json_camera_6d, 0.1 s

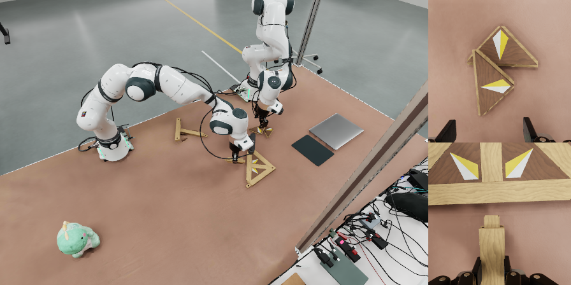R 118 97 1323, 1 65 76, -14 75 -64, 27. L 274 -124 1451, -6 50 87, 26 84 -47, 75. Camera 1104, 1 -67 -75
{"right": {"position": [0.118, 0.097, 1.323], "rotation": [0.990, 0.097, -0.100, -0.139, 0.752, -0.644], "gripper": 0.027}, "left": {"position": [0.274, -0.124, 1.451], "rotation": [0.963, -0.200, 0.180, 0.263, 0.844, -0.468], "gripper": 0.075}}

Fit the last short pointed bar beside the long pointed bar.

{"right": {"position": [0.120, 0.106, 1.332], "rotation": [0.992, 0.099, -0.082, -0.128, 0.740, -0.660], "gripper": 0.000}, "left": {"position": [0.274, -0.121, 1.452], "rotation": [0.963, -0.200, 0.181, 0.263, 0.847, -0.463], "gripper": 0.076}}
